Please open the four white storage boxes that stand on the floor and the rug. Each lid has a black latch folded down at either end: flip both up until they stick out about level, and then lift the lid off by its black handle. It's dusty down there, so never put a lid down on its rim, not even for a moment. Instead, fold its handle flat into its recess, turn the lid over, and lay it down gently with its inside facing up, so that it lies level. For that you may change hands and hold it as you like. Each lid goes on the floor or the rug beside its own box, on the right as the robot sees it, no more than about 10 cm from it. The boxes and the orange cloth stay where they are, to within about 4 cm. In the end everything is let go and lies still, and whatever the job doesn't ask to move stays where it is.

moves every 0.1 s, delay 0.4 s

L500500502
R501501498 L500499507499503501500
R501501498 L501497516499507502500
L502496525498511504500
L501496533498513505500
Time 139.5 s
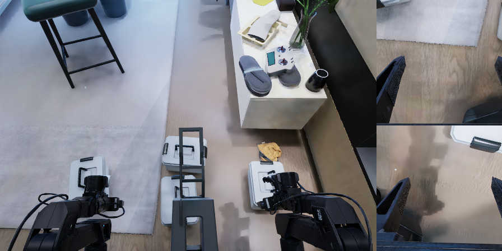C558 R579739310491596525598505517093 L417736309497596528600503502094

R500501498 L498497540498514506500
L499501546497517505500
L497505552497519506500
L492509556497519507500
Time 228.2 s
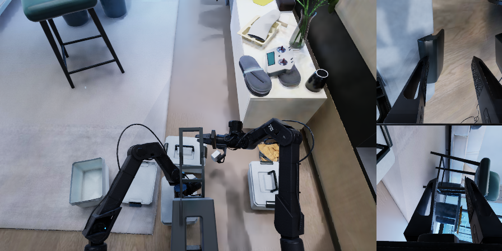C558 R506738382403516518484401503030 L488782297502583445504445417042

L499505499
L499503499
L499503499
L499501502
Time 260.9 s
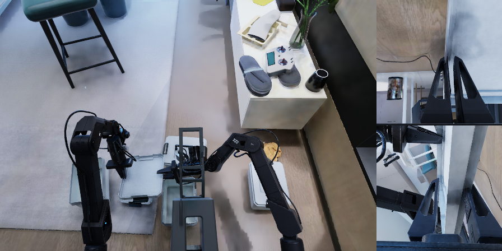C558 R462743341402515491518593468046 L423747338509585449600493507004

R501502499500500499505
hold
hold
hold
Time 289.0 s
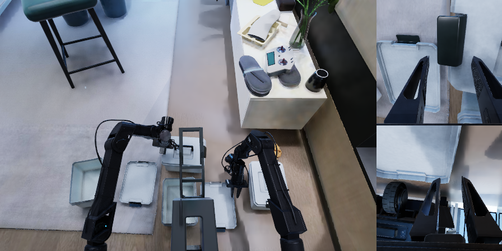C558 R556807333494579439600508501023 L460777393484596521598519492042

hold
R498499504502499500500
R490497515506496499500
R478492532512493499500
R466485547517492499500
R460476558522494499500
R458467560523496499500
R461461558523498499500
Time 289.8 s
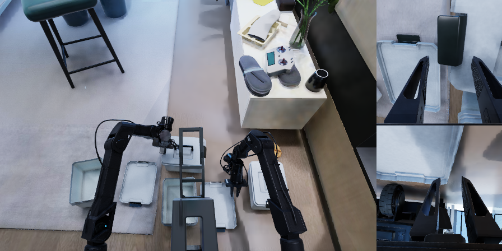C558 R553806337500583444600505507023 L460777393484596521598519492042

R467460553520500500500
R476465541515502501500
R486477526510502501500
R494490510504501501500
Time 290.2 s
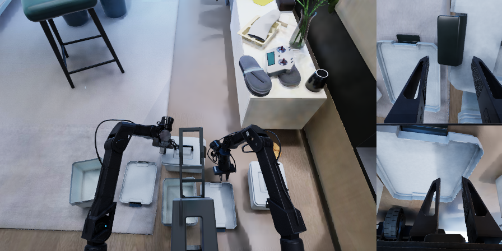C558 R539795359508596473599496516023 L460777393484596521598519492042

R498497502
hold
hold
hold
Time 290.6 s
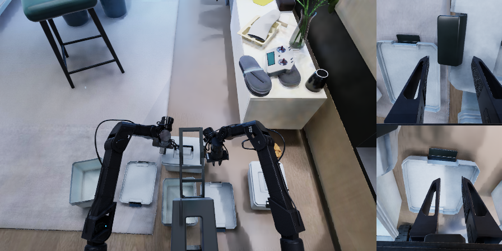C558 R532785370506599487599495513023 L460777393484596521598519492042

R498500504502501498500
R492496516508503496500
R483490528514506494500
R476484532518509493500
R475479531518510493500
R479478525515510494500
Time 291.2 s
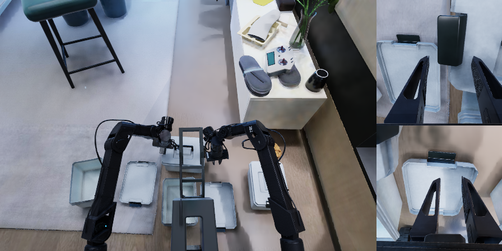C558 R532784374510599492599491511023 L460777393484596521598519492042

R486484515509507497500
R492493506504503499500
R497499502
hold
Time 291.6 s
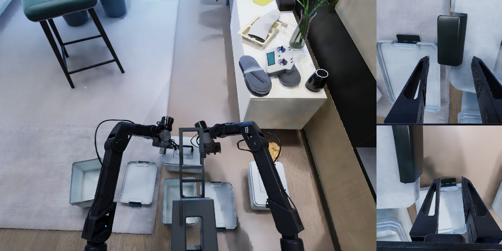C558 R525776386522597514597478494023 L460777393484596521598519492042

hold
hold
R498503501500500500519
R496506502500499500519
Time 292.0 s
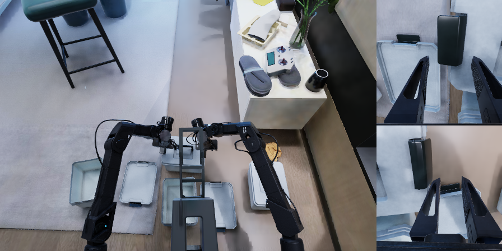C558 R523774387523596517597478490023 L460777393484596521598519492042

R495508502499499500510
R495509502
R496509502500499499500
R496509502
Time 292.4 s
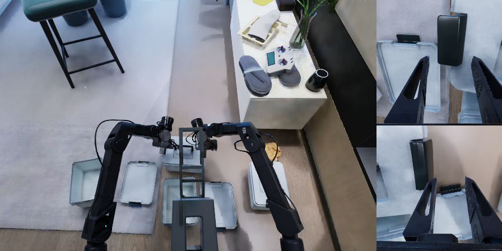C558 R522775388523596517597478491041 L460777393484596521598519492042

R497510501
R498510501
R499508501
R499507501
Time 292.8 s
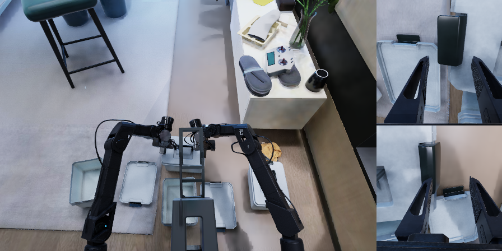C558 R520778388523596517597478492042 L460777393484596521598519492042

R500505500
R500504500
R500505500
R500506499
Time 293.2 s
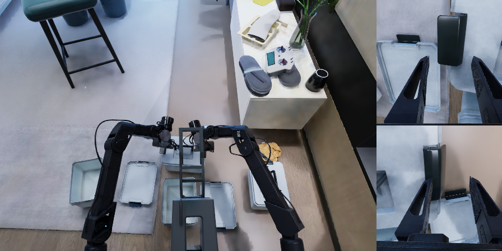C558 R519781389523596517597478492042 L460777393484596521598519492042

R500507500
R501508499
R503509499
R504509498
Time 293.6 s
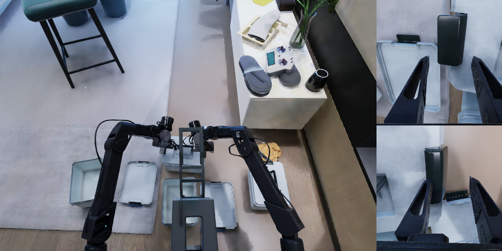C558 R519782389523596517597478492042 L460777393484596521598519492042

R505508498
R505507498
R504505498
R503504498
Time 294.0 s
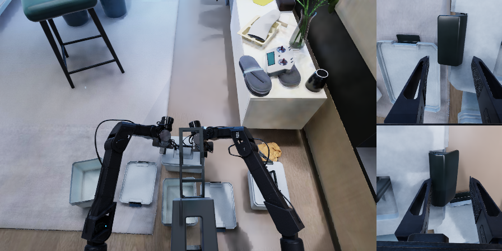C558 R518784389521596517598480491042 L460777393483596521598519492042

R500501498
R497498499
R495493498
R495488498
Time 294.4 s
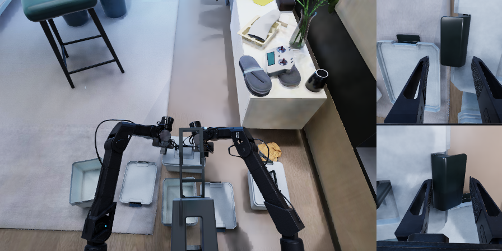C558 R519785390522596518597479491042 L460777393483596521598519492042

R495485499
R496485499
R498484500
R499483502
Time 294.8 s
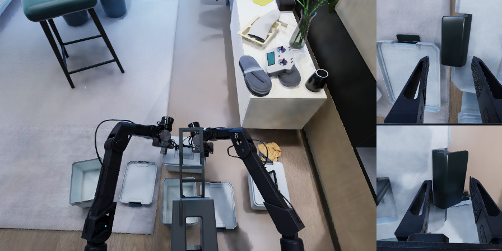C558 R518784388524595517597477492042 L460777393483596521598519492042

R500483502
R500483502
R500483502
R500483502
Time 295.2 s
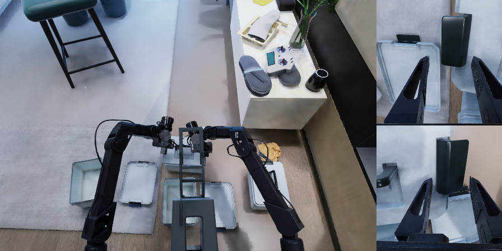C558 R517779387524596517597476493042 L460777393483596521598519492042

R500483502
R499483502
R499484502
R499484502
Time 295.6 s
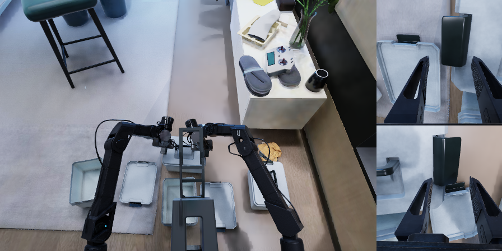C558 R517773387525596517597476493042 L460777393483596521598519492042

R500484501
R499484502
R498491500
R497496500
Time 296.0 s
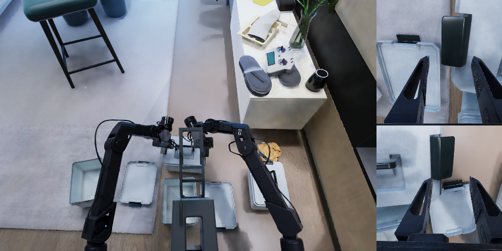C558 R518767388524596517597477492042 L460777393483596521598519492042

hold
hold
hold
hold
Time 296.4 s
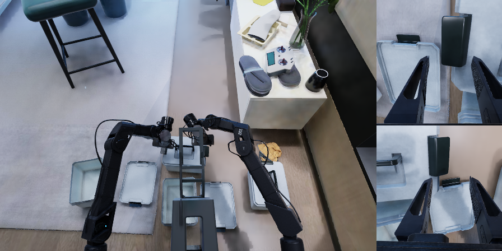C558 R518763388524596517597477492042 L460777393483596521598519492042

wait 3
L492500501
L472498504500498498500
L449494506501495496500
L435486506503494496500
L440481502504495497500
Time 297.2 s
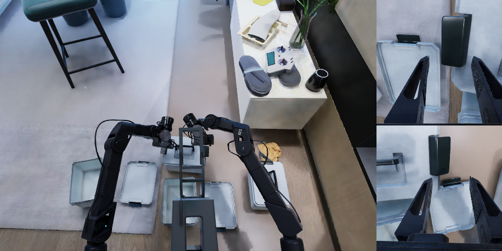C558 R518763388524596517597477492042 L460777393484596521598518491042

L459485498503497499500
L481494498
L495501498
L500502498
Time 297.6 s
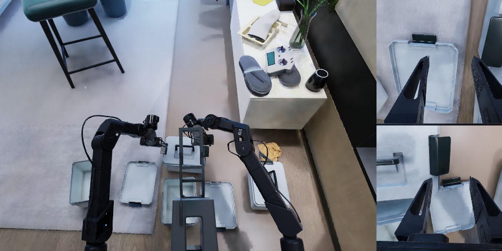C558 R518763388524596517597477492042 L440772394490597523599511497042

L500502499
hold
hold
hold
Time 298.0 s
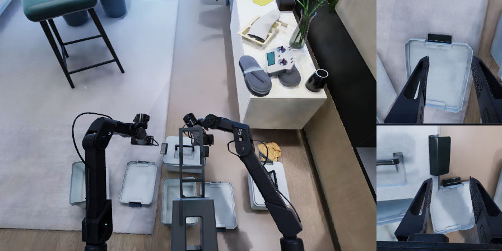C558 R518763388524596517597477492042 L436770393490596524599511499042

R499501499500501501500
R496503499500506504500
R492506498501512507500
R489508497502518509500
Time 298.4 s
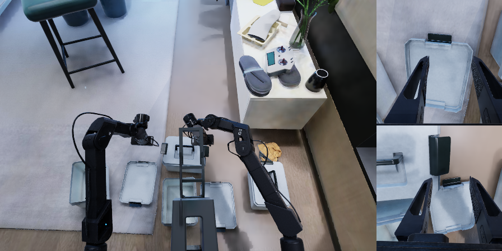C558 R518763388524596517597477492042 L436770393490596524599511499042

R486510495502522512500
R485510496502526514500
R484510498502530516500
R483510498502532517500
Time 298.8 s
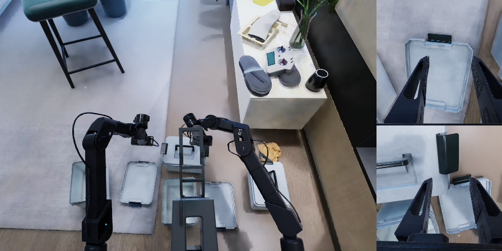C558 R513765387517597515596487476042 L436770393490596524599511499042

R483509498502532517500
R484507498501532518500
R485505499500532519500
R488503500500530519500
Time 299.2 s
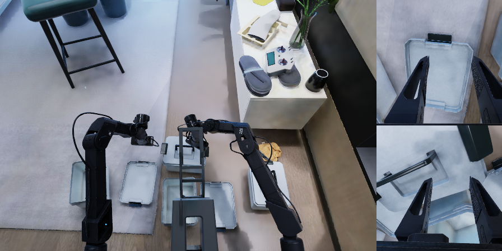C558 R505769386499599513578509438042 L436770393490596524599511499042

R490501501499528518500
R493500501499525516500
R495499501499521514500
R497498501499517512500
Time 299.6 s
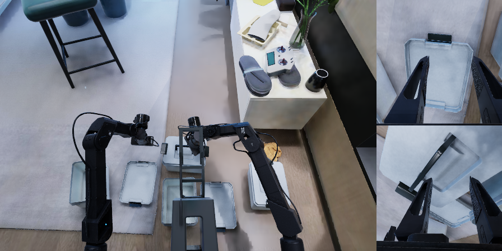C558 R498770385479596518536525410042 L436770393490596524599511499042

R499498501499512509500
R500499501500507505500
R502500501500503502500
hold
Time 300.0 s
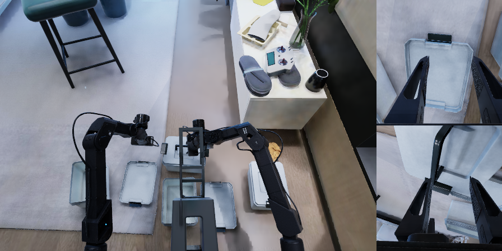C558 R494770386465590524500526403042 L436770393490596524599511499042

R502500501
R502499501
hold
hold
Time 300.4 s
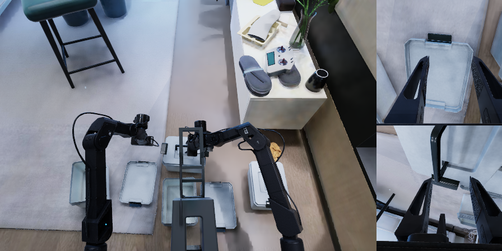C558 R494770386462589526493525403042 L436770393490596524599511499042

hold
hold
hold
R497503503500500500507
R494506506500500500507
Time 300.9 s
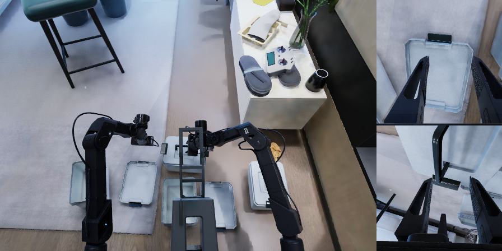C558 R494769386462589526493525403042 L436770393490596524599511499042

R492508508
R490509506
R490509505
R490509507499501500500
R493510506
R495512505
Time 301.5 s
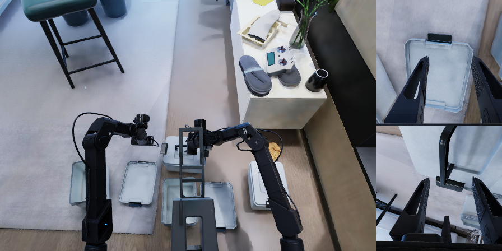C558 R492771389462589526493525404048 L436770393490596524599511499042

R498513501
R499513499
R499512496
R498511496
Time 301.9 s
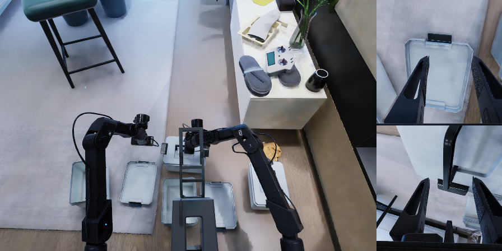C558 R490775391462589526492525403048 L436770393490596524599511499042

R498506497500500500460
R499503497500500500460
R499501498500500500465
R499502497499499500484
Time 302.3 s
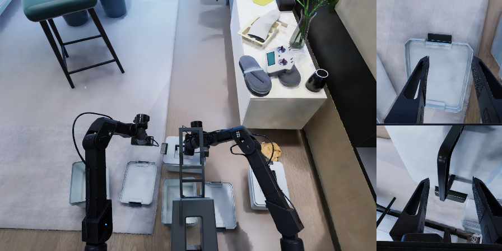C558 R490779391462589526491525404048 L436770393490596524599511499042

R499501498499499500491
R499501498500499500491
R499502498500499499491
R500498500
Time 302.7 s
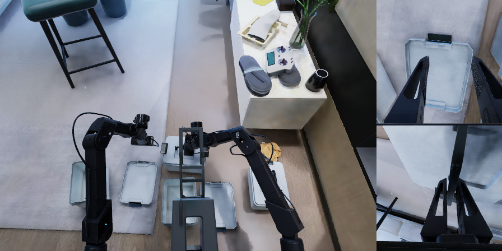C558 R489779391462589527491525404009 L436770393490596524599511499042

R499495499
R500493498
R500491500
R499488499
R499483501
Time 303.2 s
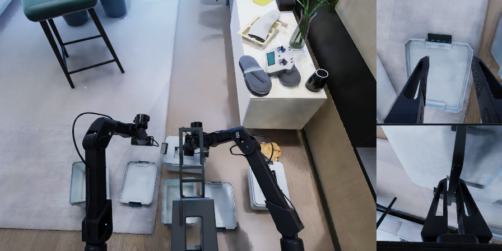C558 R490779390463589526491525404009 L436770393490596524599511499042

R499481502
R499481503
R500481502
R501481502
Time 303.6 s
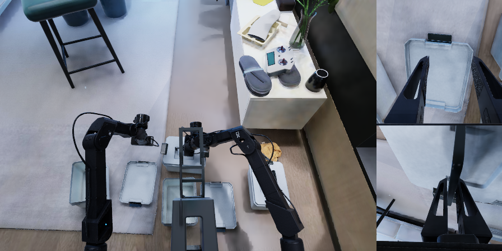C558 R489777389464590525492524403009 L436770393490596524599511499042

R504483502
R507484502
R510485502
R510486502
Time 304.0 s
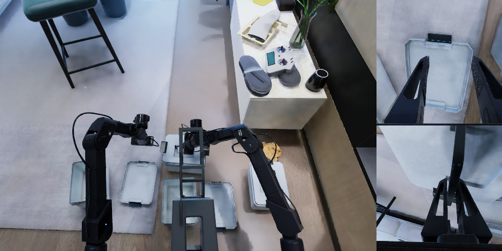C558 R490771389464590525492524403009 L436770393490596524599511499042

R510486502
R510486502
R506490502
R503493503
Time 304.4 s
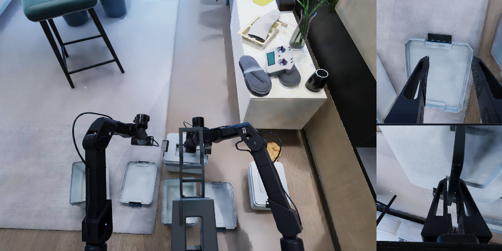C558 R493767389464590525493524403009 L436770393490596524599511499042

R500496502
R500496502
R500496502
R500496502
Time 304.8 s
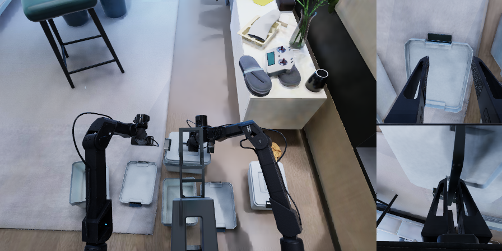C558 R496765389464590525493524403009 L436770393490596524599511499042

R500497502
R500498501
hold
hold
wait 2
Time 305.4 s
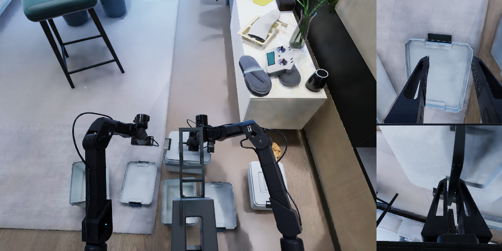C558 R495764389463589526493525403009 L436770393490596524599511499042

R501501500500499500491
R502502498500495500491
R505505496500490499491
R508508494500484499491
R512510492500480499491
R515510489500477499491
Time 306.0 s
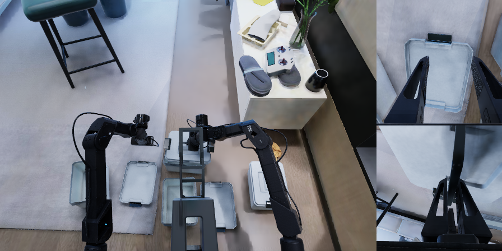C558 R495763389462589525495525403009 L436770393490596524599511499042

R519509489500474499491
R522508486500472500491
R525506483499471501491
R527504479498470503491
